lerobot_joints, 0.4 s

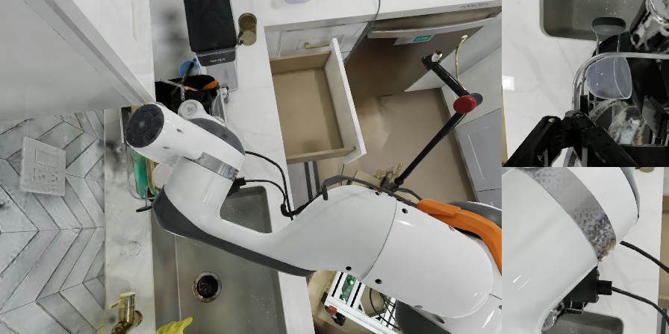R joints 27 17 -26 -90 2 99 52, 611 24 411, -13 -10 -99, 77 62 -16, 57. Camera 459 101 1070, 10 -19 -98, -89 -47 0
{"j1.pos": 26.6, "j2.pos": 17.0, "j3.pos": -26.0, "j4.pos": -89.6, "j5.pos": 1.7, "j6.pos": 98.6, "j7.pos": 52.1, "grip.pos": 65}

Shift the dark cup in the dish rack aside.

{"j1.pos": 26.6, "j2.pos": 16.6, "j3.pos": -25.9, "j4.pos": -90.3, "j5.pos": 1.6, "j6.pos": 98.9, "j7.pos": 52.0, "grip.pos": 66}
